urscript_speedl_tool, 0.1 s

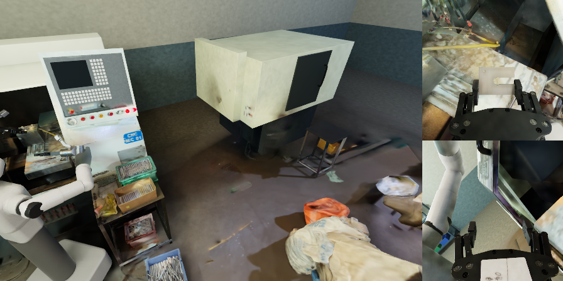R -1210 962 1116, -97 -8 -24, -23 64 73, 66. L -1362 845 1245, 40 59 70, 86 1 -50, 50. Camera 1383, 0 60 80, 100 0 0

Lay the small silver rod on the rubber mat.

speedl(in_tool([0.002, 0.122, 0.069, -0.49, -0.39, -0.28]), a=5) # right
rq_move(13) # right
speedl(in_tool([0.000, 0.000, 0.000, 0.00, 0.00, 0.00]), a=5) # left
rq_move(230) # left
